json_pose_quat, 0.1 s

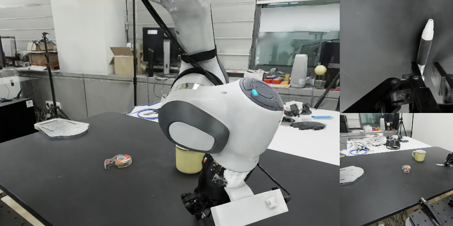R 424 -256 19, 23 33 -91, -82 57 0, 20. Camera 2 -449 399, 79 53 -29, 56 -83 0
{"arm": {"position": [0.424, -0.256, 0.019], "rotation": [0.184, -0.453, 0.867, 0.097], "gripper": 0.020}}

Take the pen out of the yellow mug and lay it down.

{"arm": {"position": [0.422, -0.255, 0.025], "rotation": [0.182, -0.457, 0.865, 0.096], "gripper": 0.036}}
